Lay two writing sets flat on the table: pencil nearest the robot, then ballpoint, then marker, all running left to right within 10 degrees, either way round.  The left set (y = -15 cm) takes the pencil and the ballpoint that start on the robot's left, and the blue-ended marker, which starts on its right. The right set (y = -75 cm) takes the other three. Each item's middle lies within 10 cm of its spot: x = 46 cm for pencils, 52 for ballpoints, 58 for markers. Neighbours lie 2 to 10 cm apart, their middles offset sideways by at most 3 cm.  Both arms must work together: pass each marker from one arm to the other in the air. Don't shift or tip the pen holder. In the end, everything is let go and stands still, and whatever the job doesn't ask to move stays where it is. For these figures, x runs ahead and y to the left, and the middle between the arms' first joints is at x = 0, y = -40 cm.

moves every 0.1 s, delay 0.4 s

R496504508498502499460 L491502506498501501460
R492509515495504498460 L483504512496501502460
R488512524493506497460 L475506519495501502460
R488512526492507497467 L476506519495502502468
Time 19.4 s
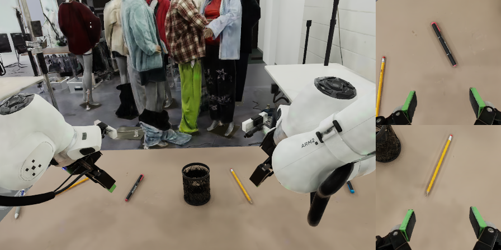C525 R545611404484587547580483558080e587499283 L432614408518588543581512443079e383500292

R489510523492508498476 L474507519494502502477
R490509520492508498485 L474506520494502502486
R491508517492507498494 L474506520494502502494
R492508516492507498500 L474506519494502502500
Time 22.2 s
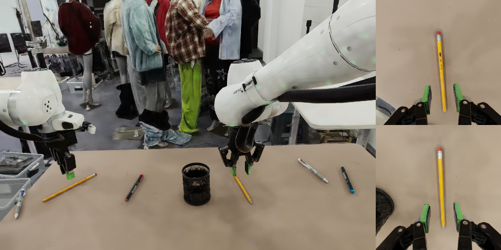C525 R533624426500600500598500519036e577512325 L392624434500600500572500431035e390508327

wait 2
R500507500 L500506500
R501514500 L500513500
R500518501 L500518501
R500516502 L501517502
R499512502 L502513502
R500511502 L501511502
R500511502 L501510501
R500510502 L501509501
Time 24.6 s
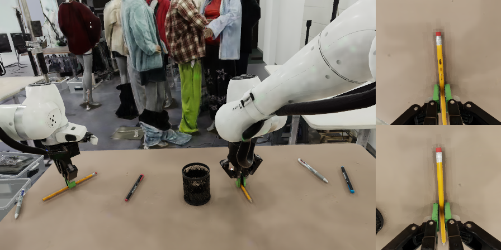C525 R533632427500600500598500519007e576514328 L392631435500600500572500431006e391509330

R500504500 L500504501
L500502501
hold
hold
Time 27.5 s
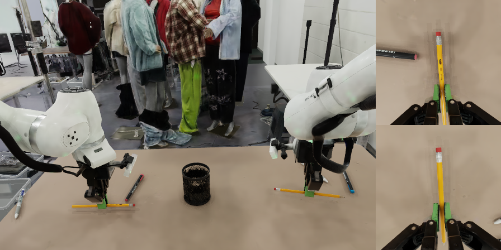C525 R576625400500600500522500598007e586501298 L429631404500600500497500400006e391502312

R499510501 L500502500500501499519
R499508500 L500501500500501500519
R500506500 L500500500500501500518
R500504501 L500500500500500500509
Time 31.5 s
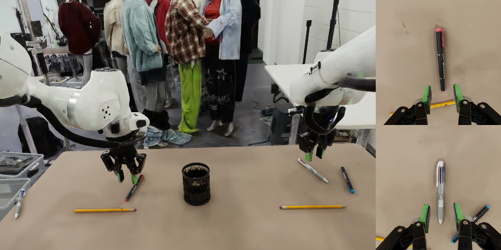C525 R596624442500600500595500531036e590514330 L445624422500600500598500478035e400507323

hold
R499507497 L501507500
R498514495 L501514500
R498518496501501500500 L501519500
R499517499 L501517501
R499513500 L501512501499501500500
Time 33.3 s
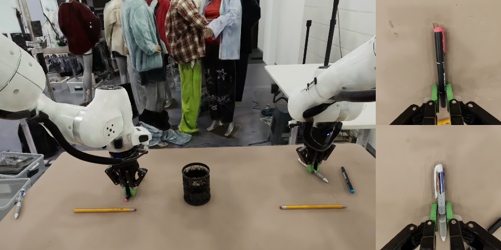C525 R596635441500600500596500527011e590517333 L445635422500600500597500477010e403510327

R500482500 L500481500
R500470500 L500471499
R501466499 L500469500
R500480499 L500483500
R500494499 L500496500
R501503500 L500504500
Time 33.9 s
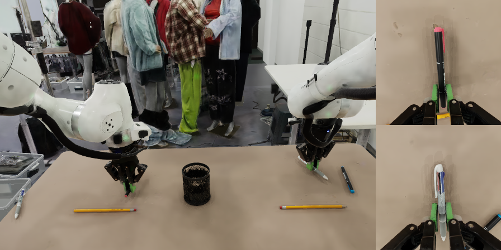C525 R596631441500600500596500527010e590516332 L445630422500600501597500477010e402509325

hold
R501498500
R500498500
hold
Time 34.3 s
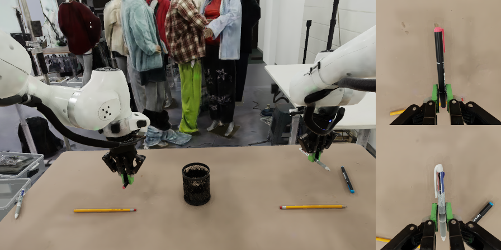C525 R596624441500600500596500527010e590514329 L445624422500600500597500477010e400507323

hold
hold
R496499493500494500490 L507497493499499497490
R492499486500489500490 L514493485498499494490
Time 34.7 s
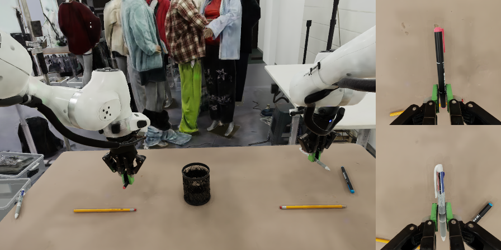C525 R596624441500600500596500527010e590513329 L445624422500600500597500477010e400507323

R489499481500485500490 L520489477498499492490
R490499482501482500490 L520488475498498491490
R490500483500482500490 L522489474498498490490
R490500482500482500490 L522490475499498490490
R490499482500482500490 L522489475499498491490
R490500482501482501490 L522489475499498491490
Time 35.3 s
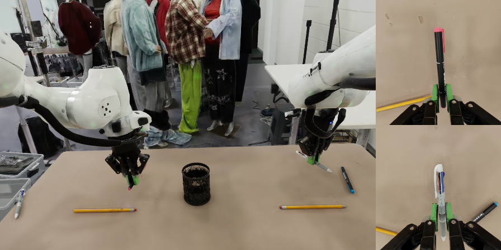C525 R592623435500600500588500548010e589511325 L453620414510599497598490480010e398505318

R491501482501482501490 L522489476499498491490
R490502483501482501490 L521489476499498490490
R490502483500482500490 L521489475499498490490
R489502483500482500490 L521489475499498490490
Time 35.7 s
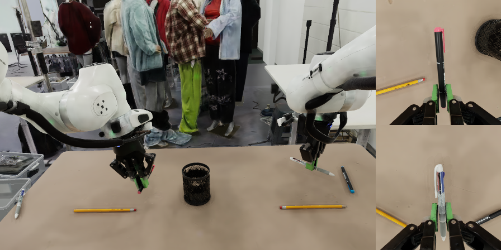C525 R588623427501600499571500570010e588508319 L462615404523597495596476484010e395503311

R491505483500482500490 L522489475499499491490
R491507484501482501490 L522489476499499491490
R493509487501482501490 L522489477500498491490
R493509490501482501490 L522490477500497490490
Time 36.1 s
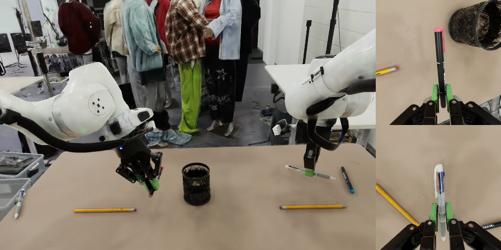C525 R583624420501600499549500587010e588505313 L472610394537593494592463488010e392501304

R495510493500482500490 L522491479500498490490
R497511495500482500490 L520492482499498491490
R499510499500488500490 L518493486499498491490
R500510501501493501490 L517494488500498490490
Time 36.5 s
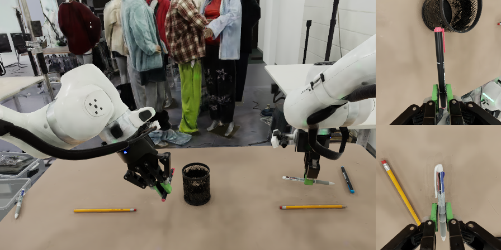C525 R580627415500600500524500597010e587504311 L482605384549587494587451491010e389500299

R500509501501497501490 L515496491500498490490
R500508500 L515497492500498491490
R499507500 L514497495500498491490
R499506501 L512499496500497491490
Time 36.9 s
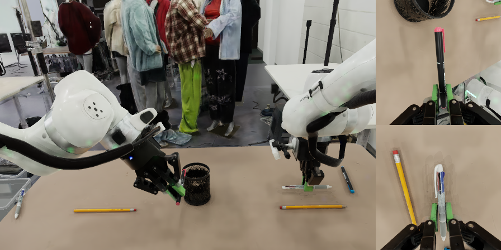C525 R580631413501600500505500600010e587504311 L490602377561579494579439494010e387500296

R499504501 L506501499500498494490
R499503501 L505501500501499496490
R499503500 L506500501500499497490
R499503500 L506501500
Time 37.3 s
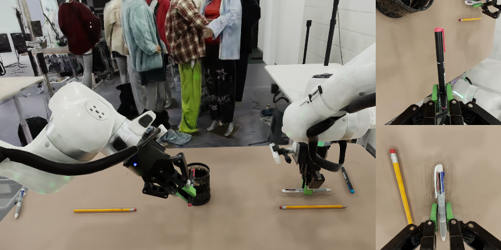C525 R580633413500600500504500600010e587505312 L495600375570572495572430496010e387500296

R499503501500500500514 L506501500
R499501501500500500514 L506500501
R499501501500500500514 L504500500
R500501501500500500507 L504501501
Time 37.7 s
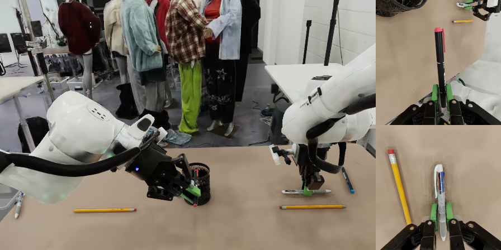C525 R580634413500600500504500600010e587505313 L498601374574567496567426498010e388500297

L505500500
L504501500
L501502501
hold
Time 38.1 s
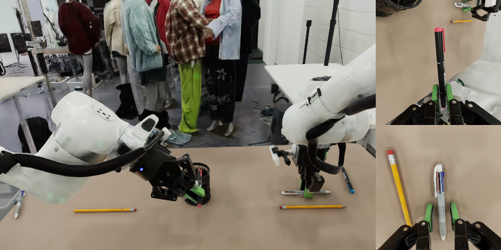C525 R580635413500600500504500600025e587505313 L500600374574567496567426498010e389500297

hold
hold
hold
R500489500
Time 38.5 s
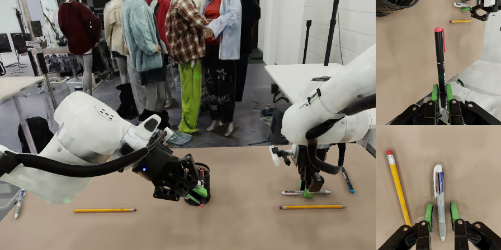C525 R580635413500600500504500600025e587505313 L501601374574567497567426498010e390500298

R499478499499501500500
R495468495496507500511
R489467493493512501511
R481473492492513502510
R477476490492514502500
R474480487492514502500
R472481487492513502500
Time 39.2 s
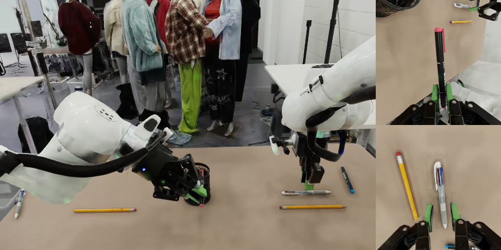C525 R578626413500600497512503599030e587504310 L501601374574567497567426498010e390500298

R471485487493513503500
R471487487493514503500
R470487485493514504500
R470486486493513504500
